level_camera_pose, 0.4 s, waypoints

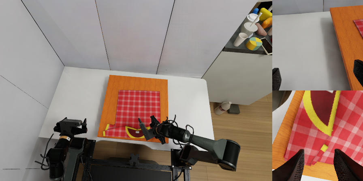R 127 914 215, -11 97 23, -39 -25 88, 39. L -320 825 244, 1 54 84, 100 5 -4, 100. Camera 1090, 2 88 47, 100 -2 0
R532728304489597523461475588039 L420706311501554584600505496100

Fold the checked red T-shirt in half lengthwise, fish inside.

R532726303489597523461475588040 L421706312503556583600505492060
